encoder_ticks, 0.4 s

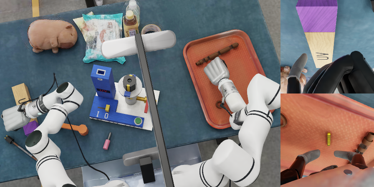R joints 47 -81 -20 -87 -43 71 -50, 403 -389 51, 13 -31 -94, 93 37 0, 28, tips 2 95 125, -13 120 150, -14 79 83, -30 81 74, -49 81 77. L joints -55 -110 -66 -48 -8 106 53, 405 428 87, 51 7 -85, -14 99 0, 77, tips 9 77 138, 25 144 148, 27 71 84, 38 79 72, 51 86 60. Camera -53 46 1417, 31 -7 -95, -22 -98 0
2579,1132,1817,1061,1555,2858,1476,28,2,95,125,-13,120,150,-14,79,83,-30,81,74,-49,81,77,1420,797,1295,1507,1956,3257,2653,77,9,77,138,25,144,148,27,71,84,38,79,72,51,86,60

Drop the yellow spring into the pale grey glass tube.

2574,1070,1830,1084,1583,2878,1443,27,2,95,125,-13,120,150,-14,79,83,-30,81,74,-49,81,77,1420,797,1295,1507,1956,3257,2653,82,9,77,138,25,144,148,27,71,84,38,79,72,51,86,60
